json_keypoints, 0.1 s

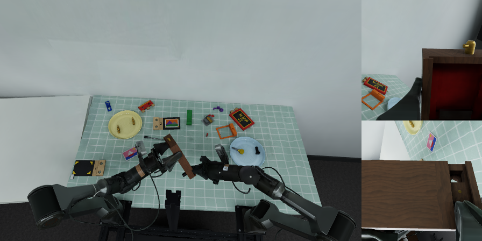R 133 -26 234, 21 80 -56, -35 -47 -81, 0. L 181 55 303, 56 -79 23, -75 -38 54, 86. Camera -141 30 1025, 53 1 -85, 6 -100 3
{"right": {"points": [107.4, -122.7, 301.1, 136.5, -21.7, 242.2, 129.5, -31.1, 226.0]}, "left": {"points": [113.6, 149.9, 276.1, 141.5, 34.5, 331.9, 221.2, 74.8, 274.7]}}

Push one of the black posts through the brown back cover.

{"right": {"points": [117.9, -138.1, 303.6, 147.0, -37.3, 244.6, 140.1, -46.8, 228.4]}, "left": {"points": [113.5, 149.8, 276.0, 146.0, 36.7, 328.6, 216.5, 72.4, 277.9]}}
